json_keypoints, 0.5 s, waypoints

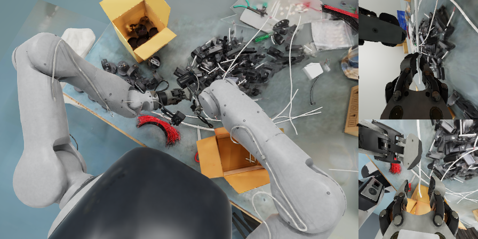R 424 56 227, 10 24 -97, 92 -40 0, 51. L 443 113 189, 70 -62 -36, -34 15 -93, 2. Camera 194 7 1017, 16 10 -98, 53 -85 0
{"right": {"points": [412.1, 27.5, 343.2, 391.5, 69.9, 227.3, 456.8, 41.6, 227.2]}, "left": {"points": [358.6, 186.9, 232.3, 438.7, 114.7, 178.7, 446.3, 111.3, 199.2]}}

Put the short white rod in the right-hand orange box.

{"right": {"points": [417.1, 34.6, 306.9, 414.5, 67.8, 190.6, 442.7, 55.6, 190.6]}, "left": {"points": [358.6, 186.9, 232.2, 439.0, 114.5, 179.5, 445.9, 111.3, 198.0]}}
